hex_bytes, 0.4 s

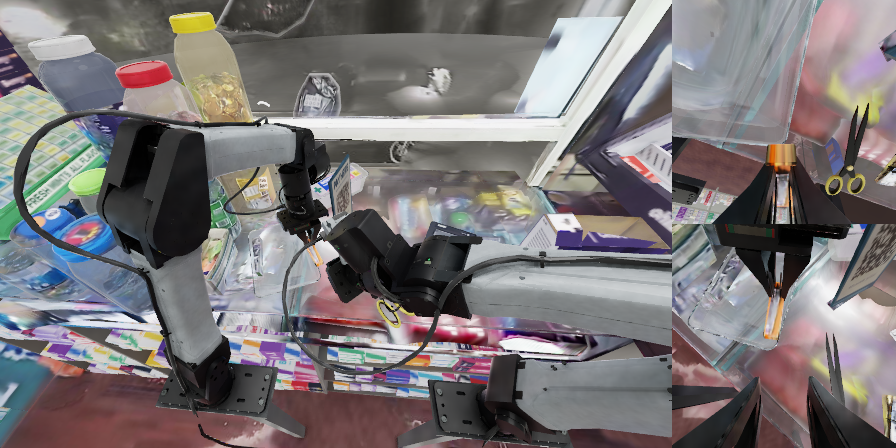R -9 413 279, -41 69 60, 82 -1 57, 35. L -85 459 378, 6 98 -17, 89 3 45, 12. Camera 559, -3 72 69, 100 4 0

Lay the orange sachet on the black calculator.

800800800800800800A3A71E8307E47E080174AFFF
